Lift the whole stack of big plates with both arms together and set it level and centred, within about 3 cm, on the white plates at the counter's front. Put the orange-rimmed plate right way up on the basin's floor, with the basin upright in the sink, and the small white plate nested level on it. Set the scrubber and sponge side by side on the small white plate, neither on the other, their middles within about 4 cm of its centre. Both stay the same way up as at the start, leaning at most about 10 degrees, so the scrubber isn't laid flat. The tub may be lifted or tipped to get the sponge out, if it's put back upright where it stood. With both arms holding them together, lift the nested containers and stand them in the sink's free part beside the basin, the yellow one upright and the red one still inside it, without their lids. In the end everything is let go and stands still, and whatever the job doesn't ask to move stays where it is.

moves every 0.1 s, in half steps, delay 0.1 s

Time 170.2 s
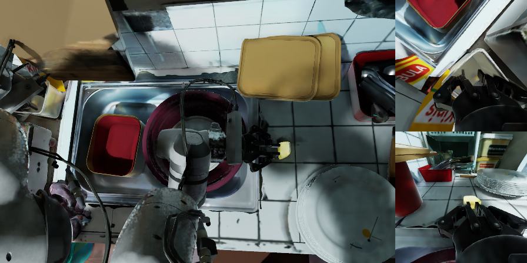C574 R536699285595532498498500400022e487586209 L348688326497600498423496436046e416587234

R498506494 L502502499502500499517
R498504497 L501504497502500499517
L499502498500500500517
L499502498500500500517
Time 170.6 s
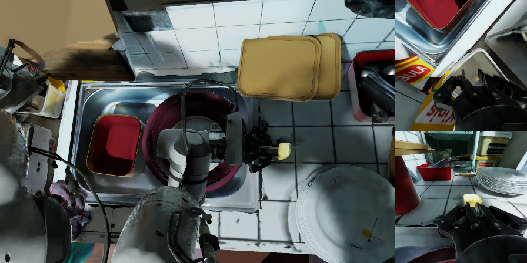C574 R535700284595532497496500400022e488587210 L348688326497600498423497436046e416586234

L498500501500500500517
L498500501500500500517
L498500501500500500517
L498500501500500500517
R500498500500498500510 L498500501500502500517
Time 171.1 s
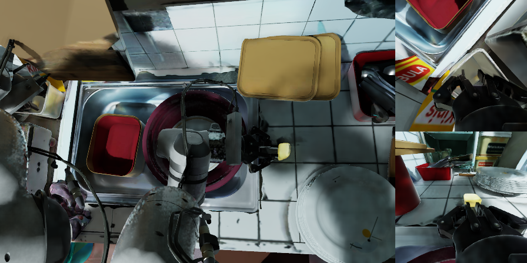C574 R535700284595532496496500400022e488587210 L348688326498600498423497436046e416586234

R500498500500498500510 L500500500500502500517
R500498500500498500508 L501500502500502500517
L501500502501502502517
L498500501501500502517
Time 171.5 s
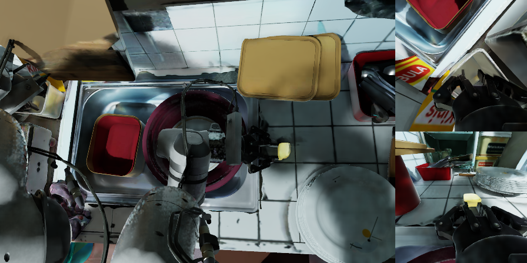C574 R535700284595532496496500400032e488587210 L348688326498600498423497436046e416586234

L498500501501500502517
L498500501501500502517
L498500501501500502517
L498500501501500502517
L498500501501500502517
R503498501500500500510 L498500501501500502517
R504498499500500500510 L498500501501500502517
R504498499500500500509 L500500500500500500517
L500500500500500500517
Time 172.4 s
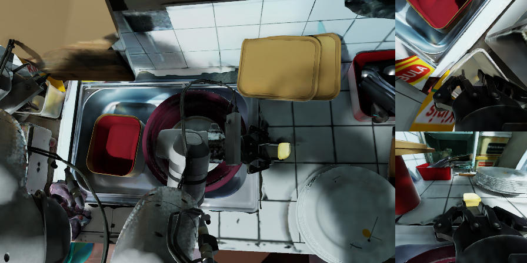C574 R535700284595532496496500400042e487587209 L348688326497600498423497436046e416586234

L502500499500500500517
L502500499500500500517
L502500499500500500517
L502500499500500500517
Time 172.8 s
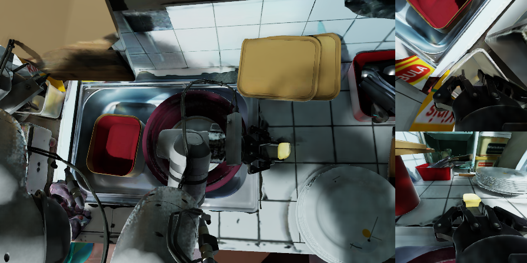C574 R536700284595532496496500400042e487587209 L348688326497600498423497436046e416586234

L500500500500500500517
L499500498500500500517
R498500501501498502512 L499500498500500500517
R498500501501498502512 L499500498500500500517
R500498500500500500510 L500500500500500500517
L500500500500500500517
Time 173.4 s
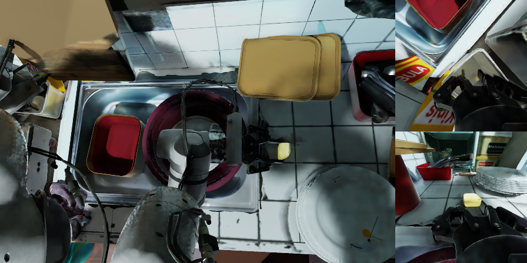C574 R535700284595532497497500400054e487587209 L348688326498600498423497436046e416586234

L500500500500500500517
L500500500500500500517
L500500500500500500517
L500500500500500500517
L500500500500500500517
L500500500500500500517
L500500500500500500517
R499500498500500500511 L500500500500500500517
R499500498500500500511 L500500500500500500517
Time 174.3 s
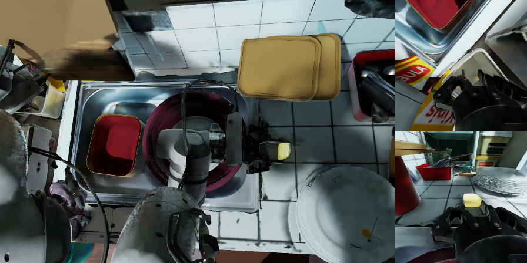C574 R535700284595532497497500400056e487587209 L348688326498600498423497436046e416586234

R499500498500500500509 L500500500500500500517
L500500500500500500517
L500500500500500500517
L500500500500500500517
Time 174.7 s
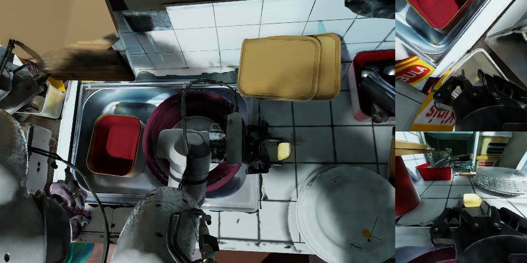C574 R535700284595532497497500400066e487587209 L348688326498600498423497436046e416586234

L500500500500500500517
L500500500500500500517
L500500500500500500517
L500500500500500500517
L500500500500500500517
L500500500500500500517
R496496501 L500500500500500500517
R488492501 L500500500500500500517
R484490501 L500500500500500500517
R479488502 L500500500500500500517
R484492501 L500500500500500500517
R489496502 L500500500500500500517
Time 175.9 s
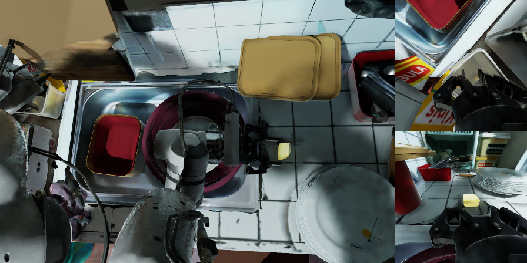C574 R534698284595532497497500400066e487586209 L348688326498600498423497436046e416586234

R493500504 L500500500500500500517
R496502505 L500500500500500500517
R498502504 L500500500500500500517
R496502505 L500500500500500500517
R496504505 L500500500500500500517
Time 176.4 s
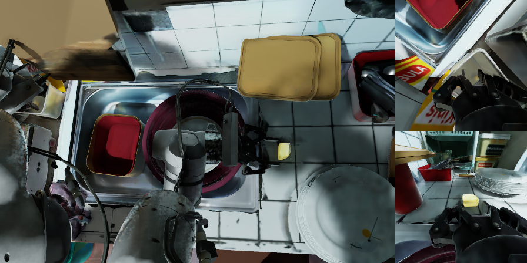C574 R533698283595532497497500400066e487585208 L348688326498600498423497436046e416586234

R498504504 L500500500500500500517
R499504503 L500500500500500500517
R501506502 L500500500500500500517
R503506501 L500500500500500500517
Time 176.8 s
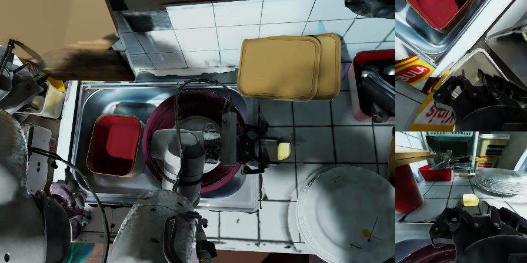C574 R532697284595532497497500400066e487585208 L348688326498600498423497436046e416586234

R503506501 L500500500500500500517
R501504502 L500500500500500500517
L500500500500500500517
L500500500500500500517
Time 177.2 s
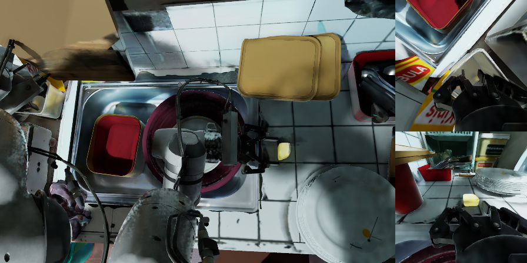C574 R533698284594533497496500400066e488586209 L348688326498600498423497436046e416586234

L500500500500500500517
L500500500500500500517
L500500500500500500517
L500500500500500500517
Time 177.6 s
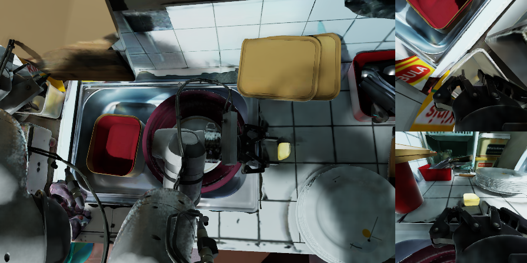C574 R533698284595532497497500400066e488585209 L348688326498600498423497436046e416586234

L500500500500500500517
R502494499499500510500 L498502494498500501517
R503488498499500520500 L495504489498500501517
R508478497501500538500 L494508484497500499517
R513470494501500552500 L493508483496500501517
R517462486502502564500 L496510486496500501517
R519458478501502569500 L498512489498500501517
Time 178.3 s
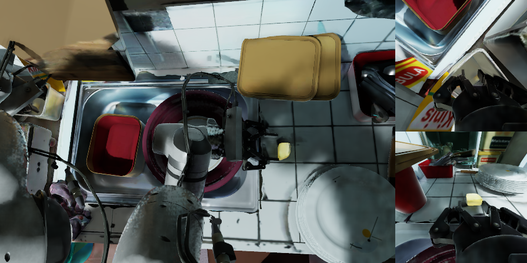C574 R533697287590544498497501400066e492579209 L348689324498600497423497436046e417586234

R516464470500500572500 L497514492498500501517
R510472464500500572500 L498516494498500501517
R505484461500500572500 L499514498498500501517
R499490462501498569500 L498512501500500500517
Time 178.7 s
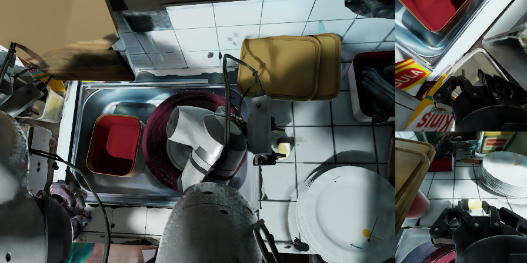C574 R536692288572569497496501400066e507563206 L347691323498600496423496436046e417586234

R495496465501498569500 L498510504500500500517
R492496467502498568500 L498510504500500500517
R490496468502498568500 L497510502498500501491
R492492470504496567500 L497510502498500501491
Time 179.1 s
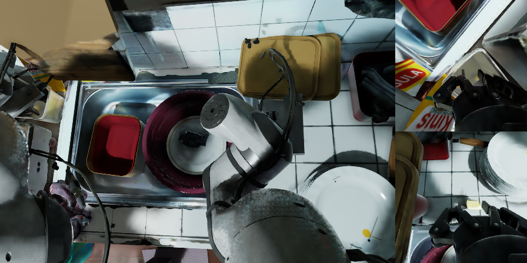C574 R537692287547588497495499400066e521553203 L347691323498600496423496436046e417586234

R491490472506496566500 L497486502498500501491
R493488476507496565500 L498462501
R493488478508496555500 L497438499
R494488480508496545500 L499416498
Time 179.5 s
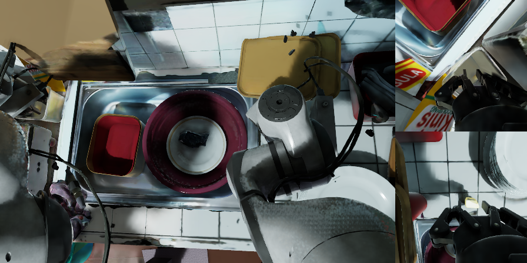C574 R537692285516599497495497400066e532549200 L347690323498600497423496436037e417586234

R493490483507496529500 L503404493
R500500500500500500500 L500500500500500500500
R500500500500500500500 L500500500
L498514497
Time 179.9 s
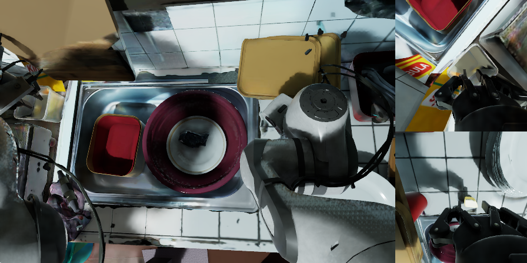C574 R538691285503600497496497400066e536548199 L347683324498600499423498436037e417583232

L494504499
R501502497 L491498501
R501504497 L492498503
R501504497 L492498503
R494518492502502503500 L491474501
R489534488506500506500 L492450498
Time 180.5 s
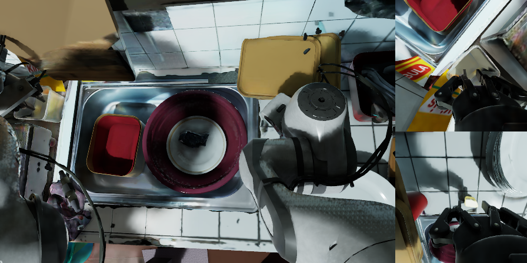C574 R538691285503600497496497400066e536548199 L347683324498600499423498436037e417583232

R489544488507500507500 L493426497
R493548490506498506500 L502410492
R500544493507498503500 L517402482
R502540499506496501500 L529400471495502496500
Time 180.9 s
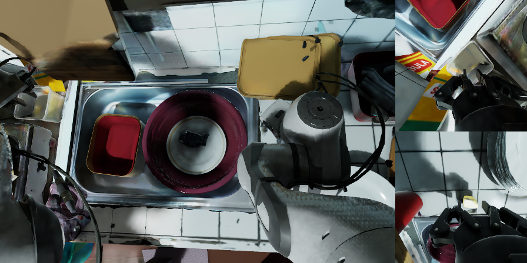C574 R536696284500600498494498400066e536549202 L345676325496600501423497436037e417580231

R503528501506496501500 L546400454495502496500
R503516501506496501500 L561400437494504494500
R502506503506496501460 L580410422494504492500
R502500503506498501460 L592418411494504492500
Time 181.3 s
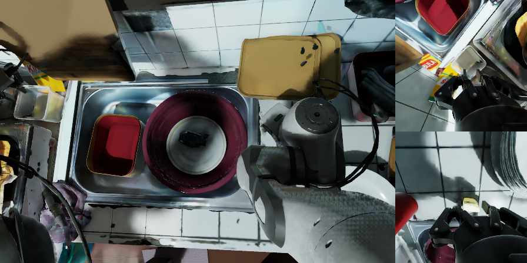C574 R536701283500600498495498400065e535551204 L349662323495600502421498439037e420573225

R502498503506498501460 L608438406496510483500
R502498503506498501470 L619454401496516476500
R500486500503496501479 L629472399496522469500
R498472497503498501489 L636484397497526466500
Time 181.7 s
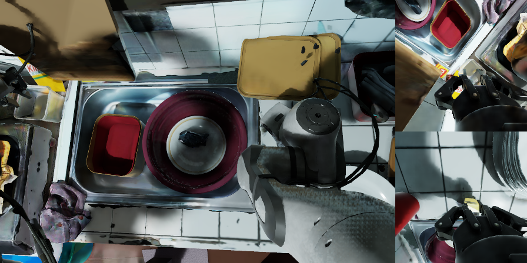C574 R536701284500600499495499400031e535551204 L363653314501600503418502443037e426564212

R495460496 L638488397497528463500
R494448494 L641488398499528462500
R493442490 L642488402499528462500
R494438484 L641488405502528463500
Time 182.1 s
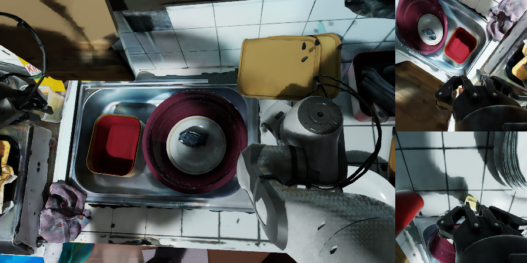C574 R535697286499600502496502400023e536550202 L385652300517599502412516456037e427554197

R498452482 L622490420501524466500
R501466480 L601490435502520470500
R505480479495502496500 L563490458500512478500
R505488479495502496500 L534488475500506486500
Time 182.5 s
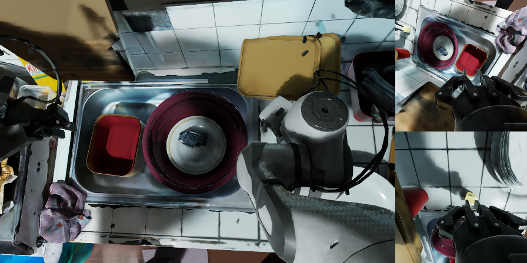C574 R534692286498600502497502400023e537548199 L400652291528596500410526465037e425548187

R505490482495502496500 L517486489501504490500
R506490484495502496500 L509484496502502492500
R503490486 L508484497500502493500
R501490490 L508484497501500494500
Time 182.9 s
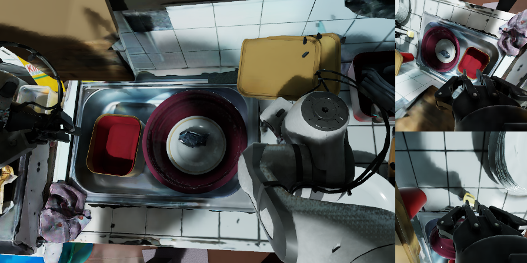C574 R535692284499600500497500400023e537547198 L402652289531595500410529467037e424547185

R498494494 L509486496
R499496498 L508490497
L505496497e493496497
hold
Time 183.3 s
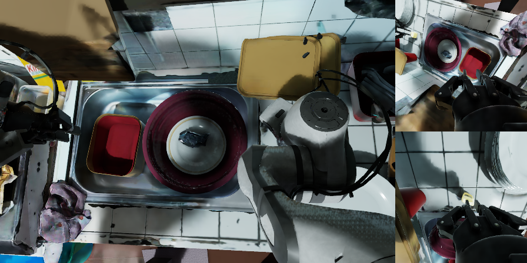C574 R535690283499600500496500400023e537546197 L403650289533594500411531467037e423547184

hold
hold
hold
hold
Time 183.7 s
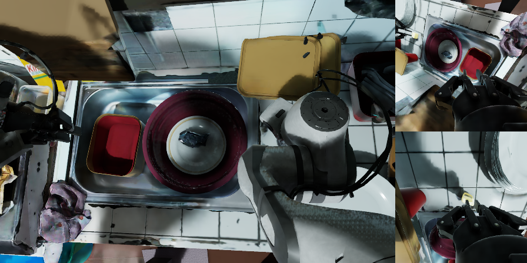C574 R535690283499600500496500400023e537546197 L403650289534594500411532467037e423547184

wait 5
R501502502500518500500
R499502503500536500500
R499502503500566500506
R498502504500590500506
R496502505500604500508
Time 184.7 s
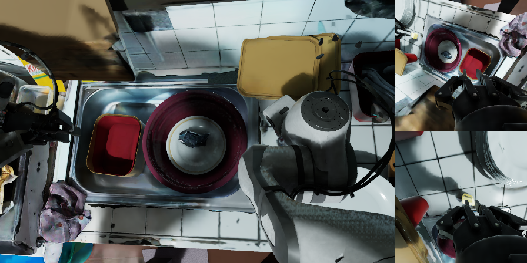C574 R536690283500600500469500405030e537546197 L403650288533594499411531467037e423546184

R494502506500610500500
R494502506500612500506
R494502506501614502500
R493504507499614503506
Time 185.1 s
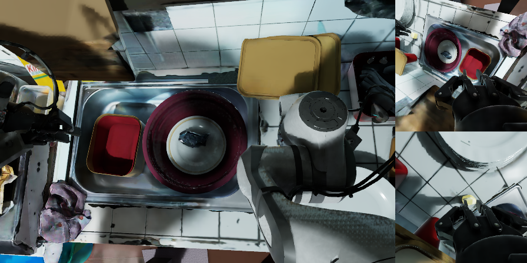C574 R536690284501600500427501431035e536546196 L403650288533594500411531467037e423546184

R493504507499616503500
R494504509499616503508
R494504509499616503500
R493506512499616503507
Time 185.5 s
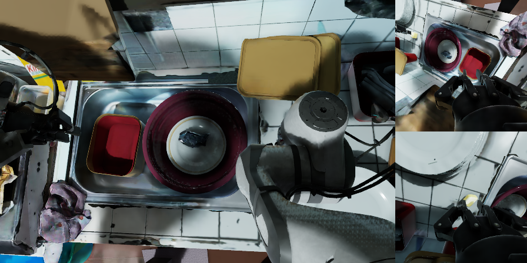C574 R536689284501600501401501483042e535546196 L403650289533594500411531467037e423546184

R493508512499616503500
R493522512498582501500
R493536512498550501500
R495548511498526501500
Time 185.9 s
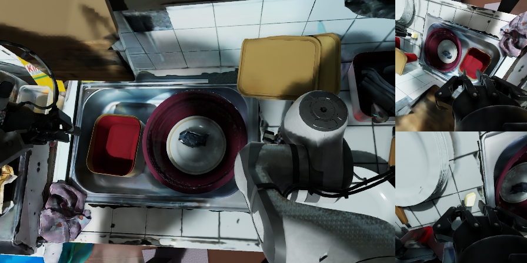C574 R535690283500600500406500535047e533547197 L403650289533594500411531467037e423546184

R496554512500514500500
R496552515503508501500
R494550516
R495536518
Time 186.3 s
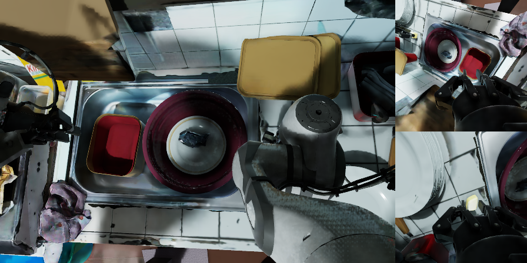C574 R536696283501600499408501540047e530549200 L403650289533594500411531467037e423546184

R498524518
R500514517502502503460
R500508517502500503460
R498506516502500503460
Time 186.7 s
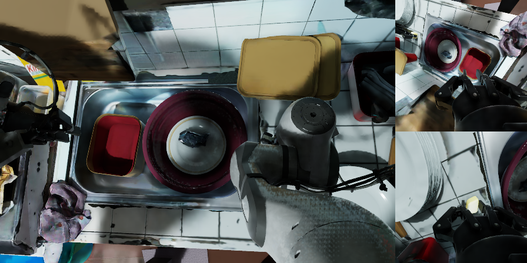C574 R535699283501600499409501542036e529551203 L403650289533594500411531467037e423546184

R499506513502498503464
R498506508501498502473
R499506503500498500483
R498504501500500500492
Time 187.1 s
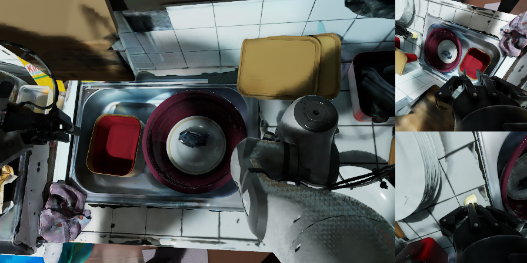C574 R535699285500600500409500542007e529552204 L403650289533594500411531467037e423546184

R498500501500500500495
R500498500500500500495
R500498500500500500495
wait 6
R499486498
R496472498
R496458498
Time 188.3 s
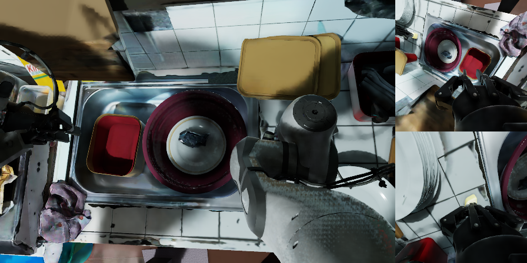C574 R535700285500600500409500541005e529552204 L403650289533594500411531467037e423546184

R494448494
R493440490
R494438487
R494452484
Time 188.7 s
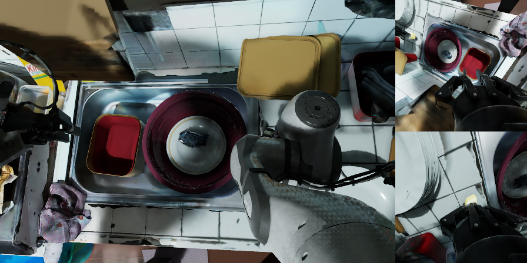C574 R534695287499600501408499540005e530550202 L403650289533594500411531467037e423546184

R496468483
R499482481
R501490480496504498495
R501492480495504496495
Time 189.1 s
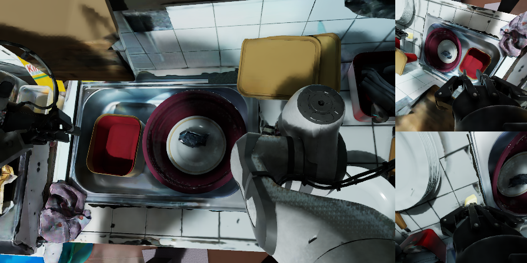C574 R534691288498600502408498540005e531548199 L403650289533594500411531467037e423546184

R501492480495504496495
R500492483
R499492488
R499494491
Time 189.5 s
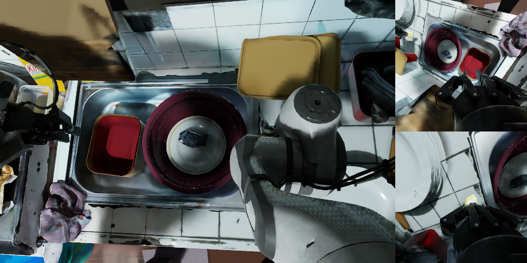C574 R534690286500600500409500541005e531548198 L403650289533594500411531467037e423546184

R501496494
hold
hold
hold
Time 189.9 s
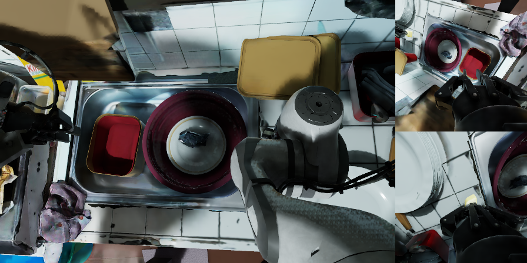C574 R534689285500600499409500542005e532547197 L403650289533594500411531467037e423546184

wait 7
R479496505502512499495
R457492505502524499495
R421482505502544499495
R395474508501560502495
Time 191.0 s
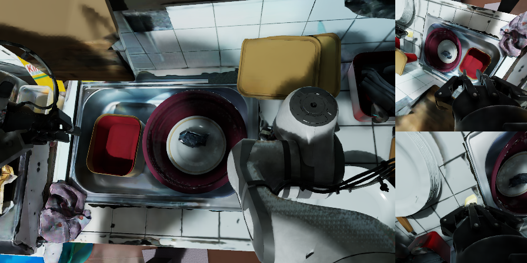C574 R531689285500600500412500548005e531547196 L403650289533594500411531467037e423546184

R377478510501568502495
R371484509500574500495
R370504510500576500495
R368524512500576500495
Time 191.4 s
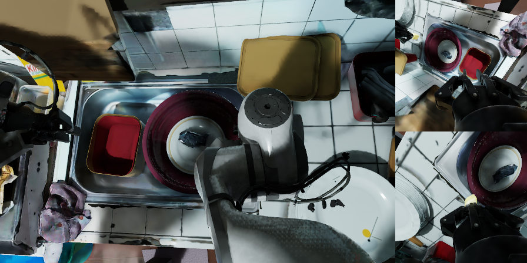C574 R512686285500600501434499575005e526547194 L403650289533594500411531467037e423546184

R366544515497576499495
R362558518497578499495
R360566522497578499495
R359570523497578499495
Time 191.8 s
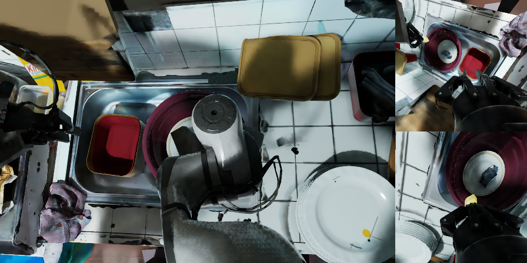C574 R489690284500600501471499596005e516552196 L403650289533594500411531467037e423546184

R379580524498564501495
R397586523498550501495
R431598522498532501495
R453606524499520503495
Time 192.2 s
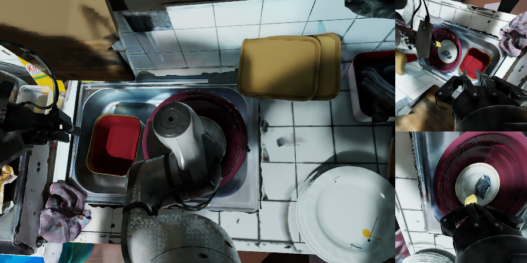C574 R475699284501600500496500600005e505559199 L403650289533594500411531467037e423546184

R469604526501510502495
R476600526502508503495
R481578525501506504495
R484560523502506506495
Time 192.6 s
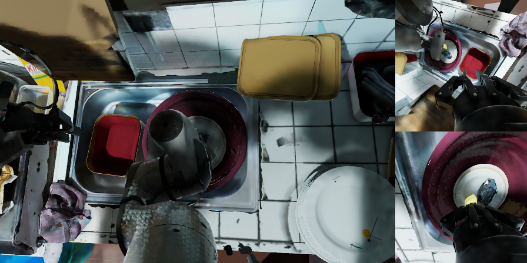C574 R471712285503600499500501600005e498567204 L403650289533594500411531467037e423546184

R485544520502504506495
R485538517502504506495
R486528514500504507495
R486522514500504507495
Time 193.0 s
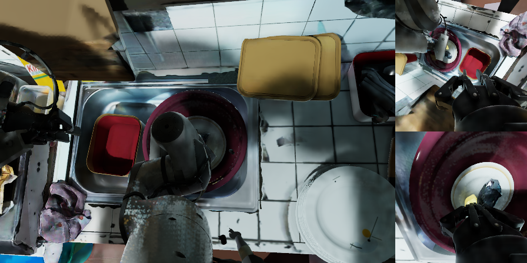C574 R471718286503600499501501600005e496572206 L403650289533594500411531467037e423546184

R488518515501504509495
R487514513503502508495
R489514512502502506495
R489514509502502506495
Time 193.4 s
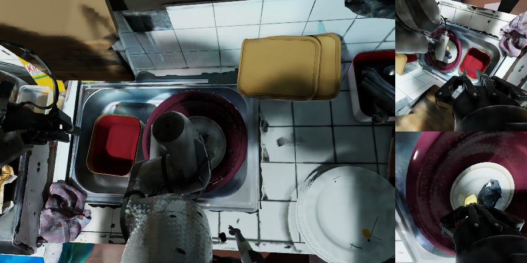C574 R470718286503600500502500600005e496573207 L403650289533594500411531467037e423546184

R492514510
R496510508
R499506506
hold
